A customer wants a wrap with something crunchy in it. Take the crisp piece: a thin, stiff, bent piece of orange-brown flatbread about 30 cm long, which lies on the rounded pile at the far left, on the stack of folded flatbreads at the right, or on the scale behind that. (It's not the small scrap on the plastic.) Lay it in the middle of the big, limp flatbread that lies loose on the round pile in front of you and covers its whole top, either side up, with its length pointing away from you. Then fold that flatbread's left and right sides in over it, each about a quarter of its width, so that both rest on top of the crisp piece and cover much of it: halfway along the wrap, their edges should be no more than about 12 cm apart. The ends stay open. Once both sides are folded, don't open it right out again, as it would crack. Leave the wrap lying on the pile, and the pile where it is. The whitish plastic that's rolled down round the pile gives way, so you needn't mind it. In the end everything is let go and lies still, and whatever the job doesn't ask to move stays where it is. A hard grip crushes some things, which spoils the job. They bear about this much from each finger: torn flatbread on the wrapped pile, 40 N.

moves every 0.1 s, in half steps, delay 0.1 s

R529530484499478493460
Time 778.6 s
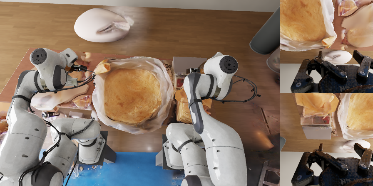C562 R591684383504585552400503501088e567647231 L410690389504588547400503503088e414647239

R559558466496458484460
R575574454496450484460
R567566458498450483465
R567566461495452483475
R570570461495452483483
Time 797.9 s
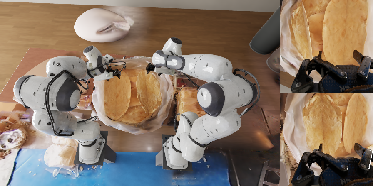C562 R530735413469595499405469495088e584621312 L457747409531595501405531495088e423619311

hold
hold
hold
hold
hold
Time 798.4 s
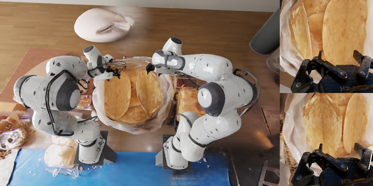C562 R530735413469595499405468495088e584622312 L457747410531595501405531495088e423619311

hold
hold
hold
hold
hold
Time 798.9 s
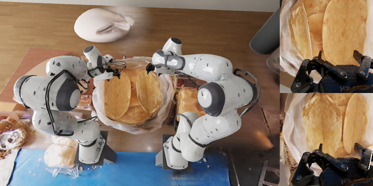C562 R530735413468595499405468495088e584622312 L457747410531595501405531495088e423619311

done
